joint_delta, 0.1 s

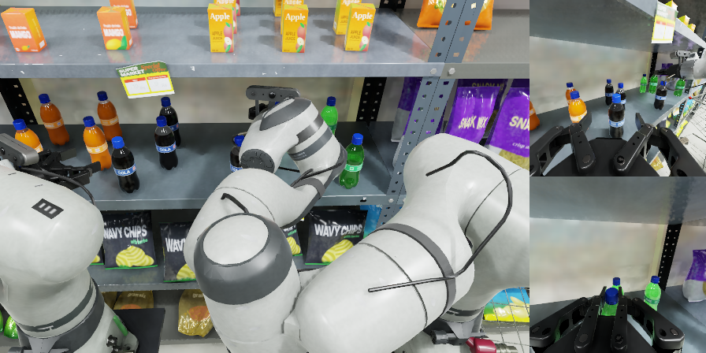R joints -60 -99 100 -145 -27 198 128, 563 -77 189, 96 -21 -17, -21 -98 0, 27. L joints -26 -87 127 -167 37 160 91, 383 382 156, 79 -59 -17, -60 -80 1, 88. Camera -328 13 690, 76 -5 -64, -5 -100 2

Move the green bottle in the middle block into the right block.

R522503526464549507466473 L500500500500500500500501
